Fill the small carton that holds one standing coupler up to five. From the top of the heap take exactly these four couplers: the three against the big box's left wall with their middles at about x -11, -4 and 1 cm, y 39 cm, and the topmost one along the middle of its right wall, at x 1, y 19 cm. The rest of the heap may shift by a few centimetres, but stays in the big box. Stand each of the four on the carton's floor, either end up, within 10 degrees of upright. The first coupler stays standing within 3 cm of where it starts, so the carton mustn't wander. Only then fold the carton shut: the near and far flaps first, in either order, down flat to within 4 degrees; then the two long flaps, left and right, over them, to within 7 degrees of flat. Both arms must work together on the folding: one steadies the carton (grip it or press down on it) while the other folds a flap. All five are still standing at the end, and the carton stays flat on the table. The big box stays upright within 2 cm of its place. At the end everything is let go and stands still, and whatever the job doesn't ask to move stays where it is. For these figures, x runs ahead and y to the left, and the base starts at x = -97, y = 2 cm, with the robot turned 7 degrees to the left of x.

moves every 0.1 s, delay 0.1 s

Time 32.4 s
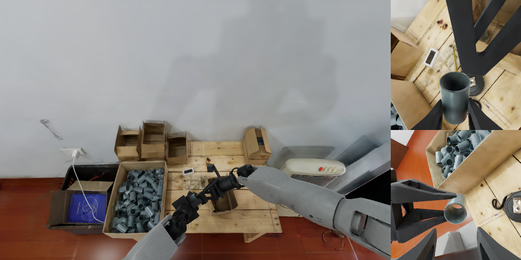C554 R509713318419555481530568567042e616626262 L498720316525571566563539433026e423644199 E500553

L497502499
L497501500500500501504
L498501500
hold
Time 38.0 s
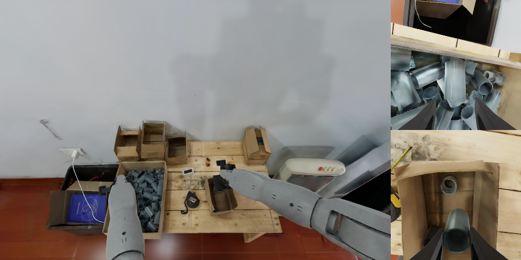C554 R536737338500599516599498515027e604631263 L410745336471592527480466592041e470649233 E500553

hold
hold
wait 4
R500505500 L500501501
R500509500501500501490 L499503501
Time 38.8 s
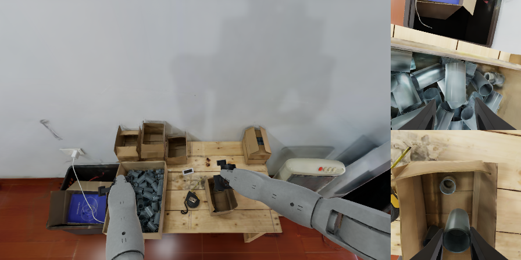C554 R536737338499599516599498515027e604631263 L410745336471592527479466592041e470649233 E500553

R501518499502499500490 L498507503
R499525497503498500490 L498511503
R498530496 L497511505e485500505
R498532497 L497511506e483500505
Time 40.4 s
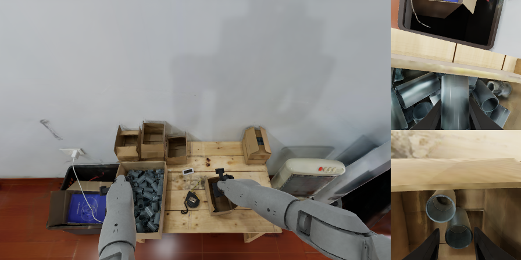C554 R536760338499598520599498515036e589635264 L407753339471592528479466592026e460648238 E500553

R499491497 L503495501501500500493
R502485498 L506491499500500500493
R501473498 L511482500
R501463498e529498490 L516479498e507505480
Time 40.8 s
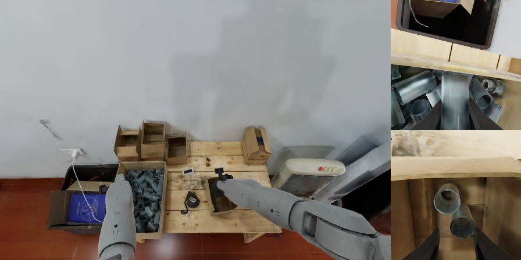C554 R535755338499598520599498516036e593635263 L407750340471591528478465591026e461648236 E500553

R497454496e531497488 L522475496501502501490e509506473
R496451492499499501500 L523473493501504502490
R492461489498496504511 L525469489503508505504
R492470490499494506511 L532468487505512508500
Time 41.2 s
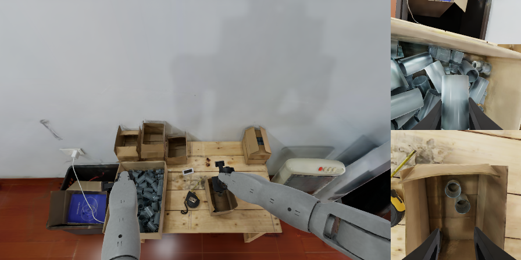C554 R533736337497598520599499517038e604633261 L414738340469590532484462591026e465651227 E500553

R493482491499492509507 L539478484507517511490
R493489492499491511500 L541489482507520512490
R494492494499491510500 L538499478507523515504e486501448
R495492494499491510500 L534501480508524517500e477499451
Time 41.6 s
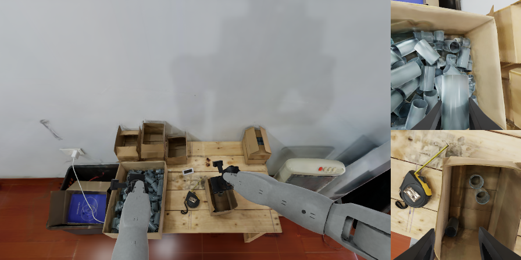C554 R528729333479596516595516528046e613629260 L433728337466578553519451585026e466652206 E500553

R492490494499490511500 L526500481510525519490
R492490494499490511500e514485511 L523499482511526520490
R493491495499490510500e513485512 L528498483511528521504
R493488500500491511500 L531499483511529522500
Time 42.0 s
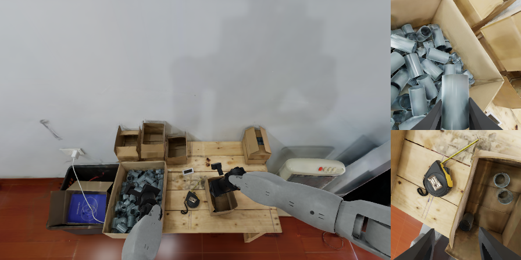C554 R524727328463593509586530540046e617626261 L445727332470560574558449564026e457651193 E500553

R492487501501491511500 L531499485512530522490
R492489498500490511500 L529500485512531523490
R492491495499490511500 L527500486513531523504
R492492495499491511500 L527499487513531523500
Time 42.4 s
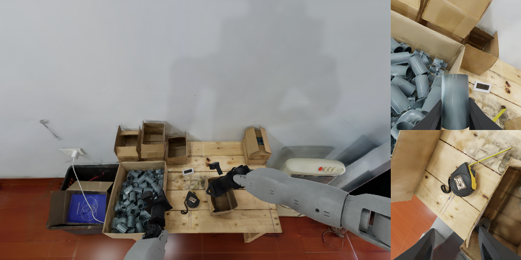C554 R519722326446584502573545551046e620622264 L462725326494538592592466520026e445648186 E500553

R493492497500491511500 L528499488513530523490
R493492497500491510500 L528496492513530522490e475496511
R492492496500491510500 L529494494513529520504e479497513
R490491496500491511500 L532495492513527519500
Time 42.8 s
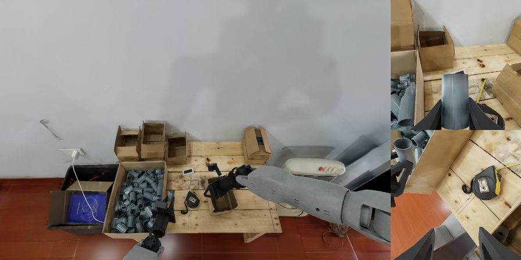C554 R515718322432573491555558560046e620620267 L477724320531523592595501468026e432646188 E500553

R490491496499491511500 L533496491512526519490
R489491496499490511500 L531496492511525518490
R489492497500491510500 L527495494510521515504
R490493498500493508500 L525495496509518513500
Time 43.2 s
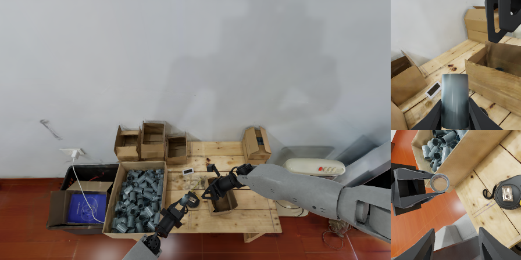C554 R511715319424562481538566565046e618620269 L491724315555521581576527441026e426645193 E500553

R493496498500496505500 L516496499506511508490
R496498500500498503500e496506496 L509497500503506504490
Re497505495 L503498501501502501504
R500502498 L500499502
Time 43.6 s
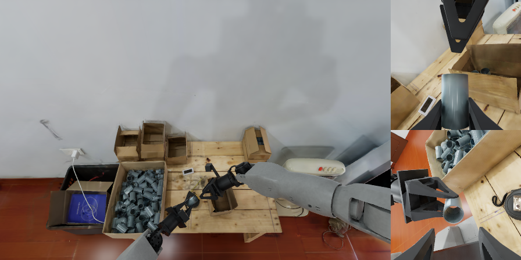C554 R509713319421556477529568567046e616620270 L497723314564522573563539433026e424644197 E500553

R500503496 L499499502
R500503497 L500499502500499500490
R500502498
R500501498 L500500501500500500504
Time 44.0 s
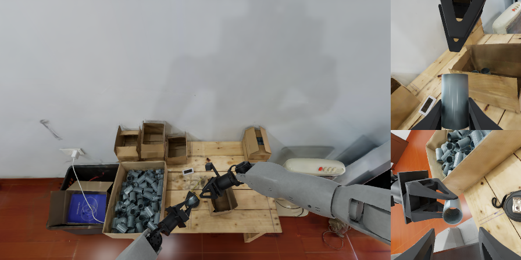C554 R509713319421556477529568567046e616621270 L497722314564522573563539433026e423644197 E500553

hold
hold
L500500501500500500490
L500500500
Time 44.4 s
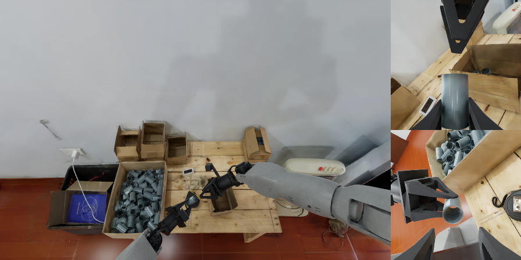C554 R509713319421556477529569567046e616621270 L497722314564522573563539433026e423644197 E500553

L500500500501500500504
R497502499
R494503498
R488506494
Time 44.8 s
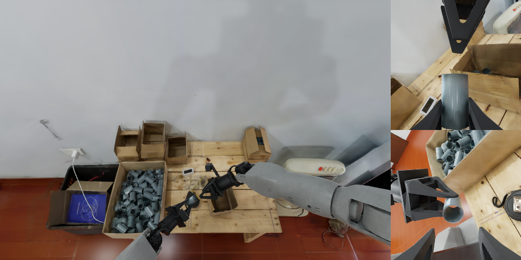C554 R508713319421556477529569567046e615621270 L497722315564521574563539433026e423644197 E500553

R483508493
R482509492
R482509493
R486508496
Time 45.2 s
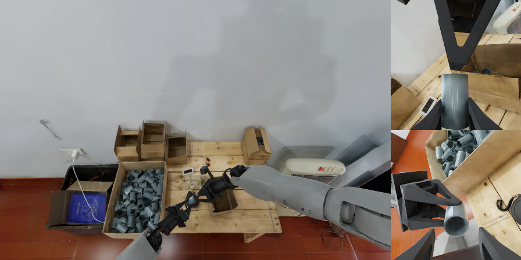C554 R502717316421556476529569566046e611624269 L497722314564521573563539433026e423644197 E500553

R490507498
R494504499501500500482
R497502500501500500482
R499500501501500500481
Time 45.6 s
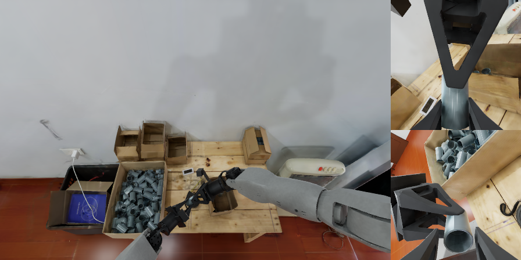C554 R500719315421557476529569567033e609625269 L497722314564521573563539433026e423644197 E500553

R500499500500499500492
R499499500500500500493e499503496 L500500500499500500514
R499500500500500501493e499504496
R500502498500500500493 L498500498500500500513
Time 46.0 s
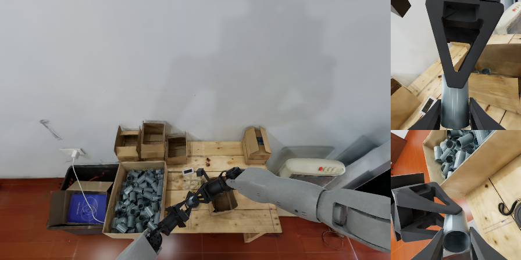C554 R500719315421557477529568567026e609625269 L497722314565521573563539433033e423644197 E500553

L497499496
R505499505500503496490 L489497490499499500500
R510499506500506493490 L482496485498499499500
R518498508500510488490 L473500487491497497495
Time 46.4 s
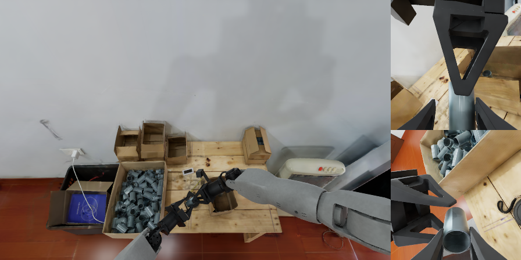C554 R500720315423560478533567566026e610626268 L496720314565520573563540433042e422643196 E500553

R526501508500513484490 L467505493485494496495
R529501507499514483490 L464503506480491494500
R528501506499514483490 L465503512476490493500
R526501505499514483490 L465502517474488492500
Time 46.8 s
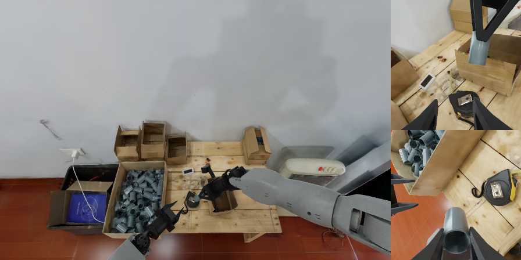C554 R510720320436577493560556557026e616625264 L483723311559534573572517433037e415640192 E500553

R525501505499514483490 L465501518474488491500
R524505504499514483490 L466503515474489491500
R523508505499514483490 L466503516473489491500
R523511505499514483490e496503500 L466502517473488491500
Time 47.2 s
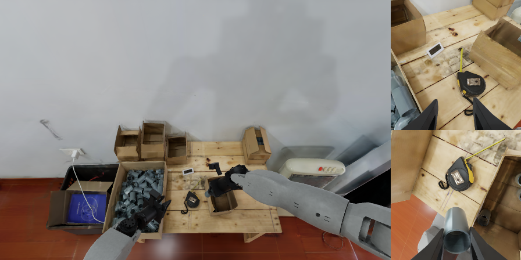C554 R523721326462592506586533539026e618627259 L467725318552557564584479450037e412638195 E500553

R521513505499514484490e493502504 L466500520474488491500e502503516
R521511511500513484490 L467501519475489491500
R520509516501514485490 L468504518475488491500
R513515510500510489490 L477508516478490492500
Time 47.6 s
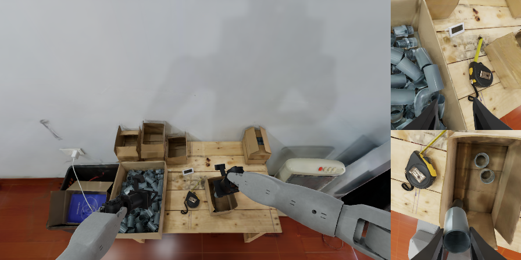C554 R531726327483598509596514523026e616629259 L453725325550570551587457475037e412639201 E500553

R507522502499506493490e486503506 L484512516481491493500
R503526498499503497490e489502507 L496521513486494495500
R502522502 L507529510490496496500
R501512507 L512528507493497496500
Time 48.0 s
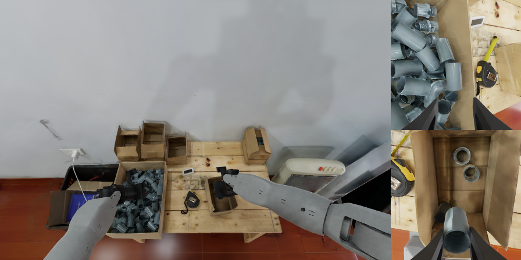C554 R534735326493599508599506515026e611630260 L446732330550577539585447496037e415641212 E500553

R500506507 L513524506495497496500
R500502505 L508513504497498498500e504500514
R499499505 L504506501e497498508
R501498505e502496506 L500499502
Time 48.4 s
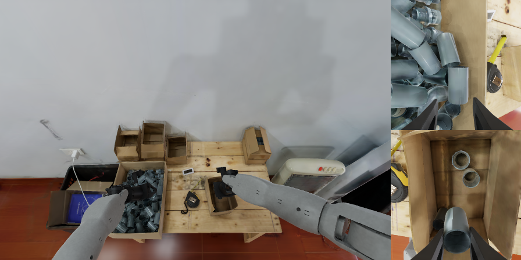C554 R534738328492599509599506514026e609631261 L452741331553578534582443502037e420643219 E500553

R501498504e502496506 L494498503
R501497506 L496500500
R501498504
hold
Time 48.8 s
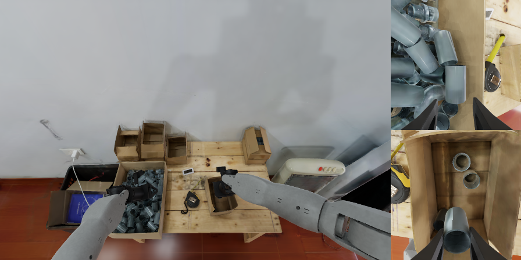C554 R533737329492599509599506515026e609630262 L451741331552578535582443502037e420643219 E500553

hold
hold
hold
hold
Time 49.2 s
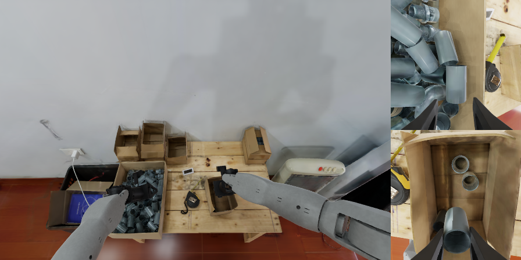C554 R534737329493599510599506514026e609630262 L451741331552578535582443503037e420643219 E500553

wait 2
R500505500 L502501501
R500509500501500500490 L503503501
R500518499502500500504 L507506503500500499500
R497525498502500500490 L511509505
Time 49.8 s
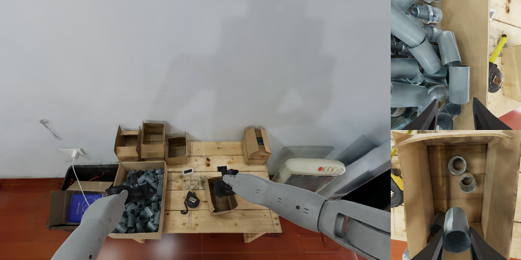C554 R535739330493599511599506514026e608630262 L450742331552578535583444503037e420643220 E500553

R496530497501500500493 L515510506
R496533495500500500493 L517509506e506501513
R497533494499500499493 L513507505e503500512
R497531495 L506505505
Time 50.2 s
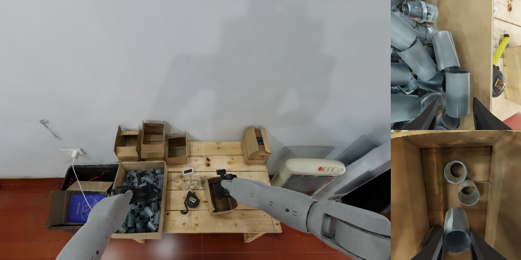C554 R535752330493599513599505514026e600633262 L455747332552578534583444502037e422643223 E500553

R496524497 L503504504
R496517497 L503505502
R497512497 L505505501
R498509497 L506505500
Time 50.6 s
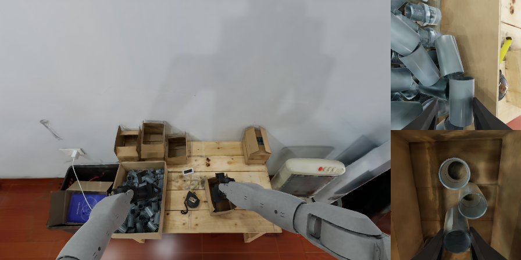C554 R534759331493599513599505514026e594635263 L454748334552578536582443503037e423643225 E500553

R498506496 L506504500
R498504496 L505503500
R498503496500499501514 L505502499499501500489
R499503496500499500510 L505501499499501500489
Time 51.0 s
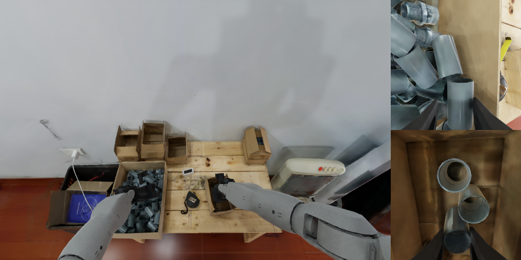C554 R534760331493599513599505514027e593635263 L455748334553577536582442503034e424643226 E500553

R499500496500500500506 L502501499500501501488
R499497497 L498502499500500501493
R499491497 L497501499500500501493
R501485497 L496501499500500501493
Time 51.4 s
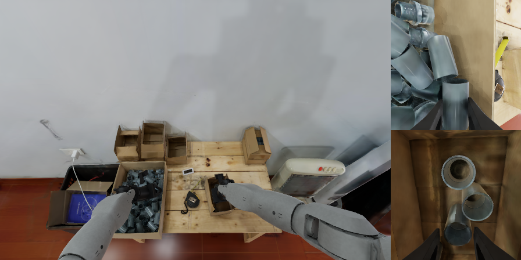C554 R533759330493599513599505515035e595635262 L456748335554577535581442502026e423643227 E500553

R503472498 L493494499500500501504e489496498
R505463498e530496490 L491488500e484494496
R507454498e535494488 L487478499
R508451494499498501500 L489472498501501501500
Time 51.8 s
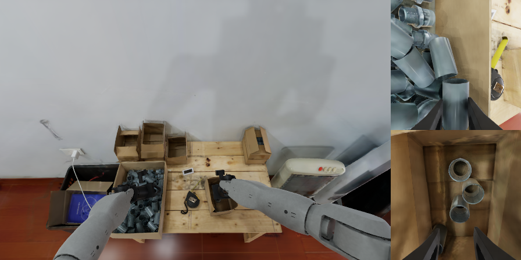C554 R534746331493599514599505514035e603633261 L454745335553577535582443502026e420642225 E500553

R501460490498494506511 L503468492505504502490
R496468493499492509511 L513468487508506505504
R491478494500489513507 L527476482514509507500
R485482496501485516500 L535483480518512509500
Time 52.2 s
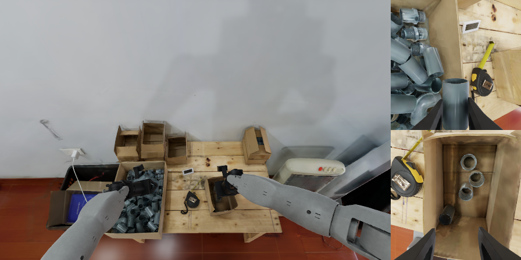C554 R532731327481598511596516522045e615629259 L454731335550576541585448492026e413640217 E500553

R485485495500484516500 L537491478521514512500
R486486496500485516500 L536494480522514512500
R484485497500485517500 L533494483523514512500
R484485497501485517500e507484517 L534493484524514513500
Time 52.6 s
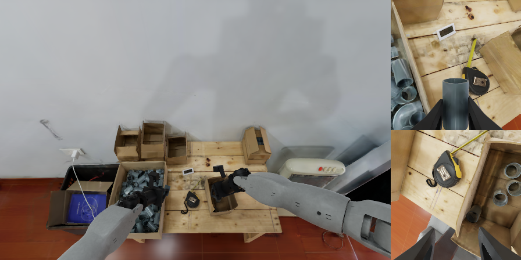C554 R524725324455589503582540542045e621624261 L469727328546570554588471462026e410639208 E500553

R485486499501485516500e503485518 L535492484524514513500
R486484502501485516500 L536491484524514512500
R484484503501486517500 L535492484523514512500
R481485500501486517500 L534493484523514512500
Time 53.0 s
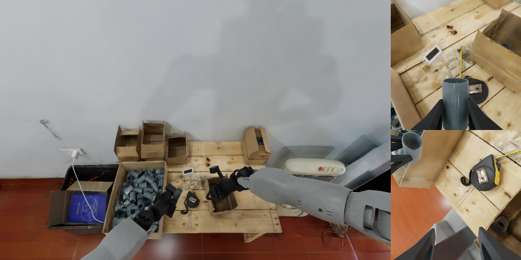C554 R516718321432573489554560559045e621619267 L484724321546556569578510439026e409638204 E500553

R481487497501486515500 L532493487521513511500
R482489496501487514500 L530493488519511510500
R488493499501492509500e488507501 L520495493512507506500
R493496502501496504500e492508497 L513496498506504502500
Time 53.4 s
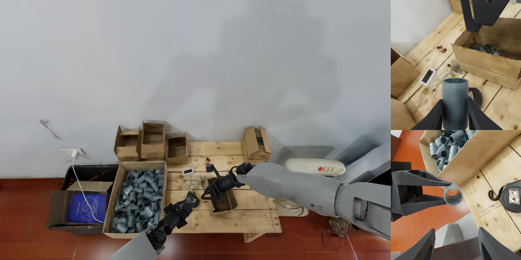C554 R510714318423560477532567567045e617619271 L494724313550547573565535433026e410638203 E500553

R496500498 L505497503503501501500e505503498
R499504494 L503498502e505503497
R501504495 L503499500
R501502497 L504500499
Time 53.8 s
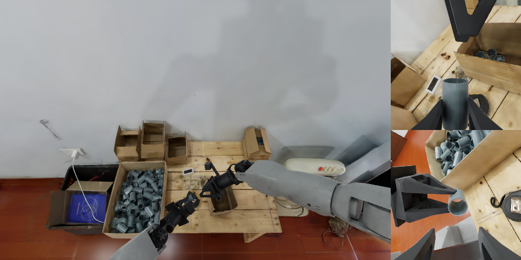C554 R509713320422558476529567568045e616620271 L495721316550543575563540434026e411639203 E500553

R500501498 L504501498
L504500498
L504500499
hold
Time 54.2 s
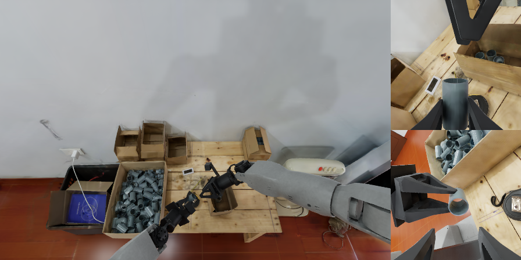C554 R509713319422558476529568568045e616620270 L496721316551543575563540434026e411639203 E500553

hold
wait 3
R498503500
R495504499
R488509498
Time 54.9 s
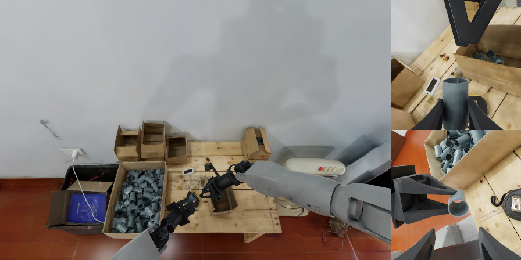C554 R509714319422558476529568568045e614621271 L496721316551543575563540434026e412639203 E500553

R482511496
R480513495
R480512495
R484510496
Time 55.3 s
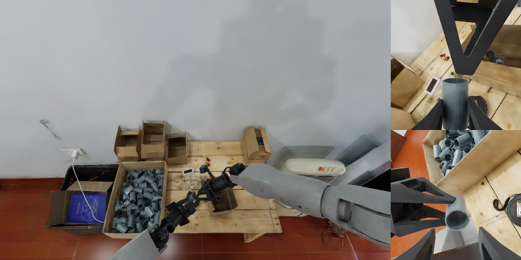C554 R502718317422558475529568567045e609624270 L496721316551543575563540434026e412639203 E500553

R487508497e487510495
R492504499500500501487e492508495
R496504498499501501487
R498501499500500500479
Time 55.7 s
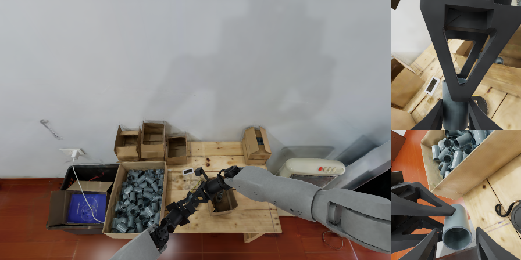C554 R499721317422558475529568568036e606626269 L496721316551543575563540434026e412639203 E500553

R499500501500500500487
R500499501500500500491 L500500500500500500508
R499499501500500500492
R500499501500500500492 L499499499500500500516
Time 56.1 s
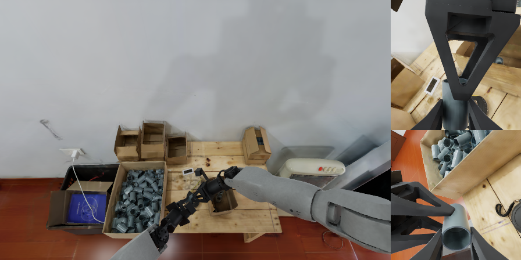C554 R499721316422558476529568568028e605627269 L496721316551543575563540434026e412639203 E500553

L498499499500500500516
R503500501500502498490 L494496493500500500510
R506500501500504496490 L490493487
R515499502500508490490 L487494482
